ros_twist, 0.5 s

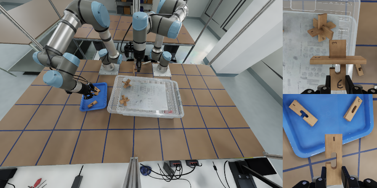R 520 -347 206, -28 17 -95, -95 7 29, 28. L 382 24 363, 0 0 -100, -100 -2 0, 28. Camera 870 7 819, -49 7 -87, 2 100 6

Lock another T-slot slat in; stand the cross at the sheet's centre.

right_twist: {linear: {x: -0.040, y: 0.222, z: 0.140}, angular: {x: -0.61, y: 0.97, z: -1.34}}
right_gripper: {position: 0.000}
left_twist: {linear: {x: 0.019, y: -0.007, z: 0.001}, angular: {x: 0.00, y: 0.00, z: -0.82}}
left_gripper: {position: 0.000}
